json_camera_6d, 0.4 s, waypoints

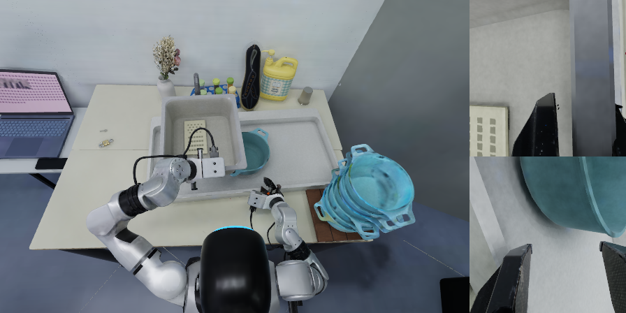R 108 101 848, -27 -48 84, 22 -88 -43, 35. L -70 35 678, 43 1 90, 8 100 -5, 15. Camera 868, 5 -51 -86
{"right": {"position": [0.108, 0.101, 0.848], "rotation": [-0.938, -0.068, -0.339, 0.219, -0.876, -0.430], "gripper": 0.035}, "left": {"position": [-0.070, 0.035, 0.678], "rotation": [0.899, -0.098, -0.427, 0.082, 0.995, -0.055], "gripper": 0.015}}

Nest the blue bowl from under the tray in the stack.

{"right": {"position": [0.005, 0.086, 0.838], "rotation": [-0.978, 0.125, -0.166, -0.020, -0.853, -0.522], "gripper": 0.036}, "left": {"position": [-0.070, 0.035, 0.678], "rotation": [0.899, -0.099, -0.427, 0.084, 0.995, -0.054], "gripper": 0.000}}
